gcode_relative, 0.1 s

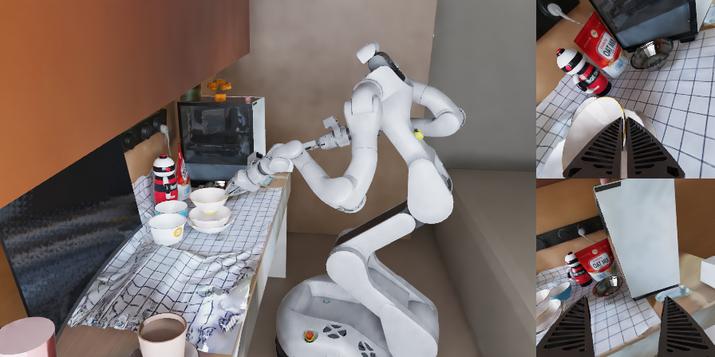R 343 -253 229, 93 3 -37, -8 -96 -28, 119. L 523 133 143, 73 -31 -61, -66 -55 -52, 5. Base. Camera -196 1767 850, 30 -89 -34, -95 -32 0

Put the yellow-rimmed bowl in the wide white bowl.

T2 G91 G1 X1.8 Y0.2 Z-4.0 A0.0 B-0.6 C-0.1 S0.0
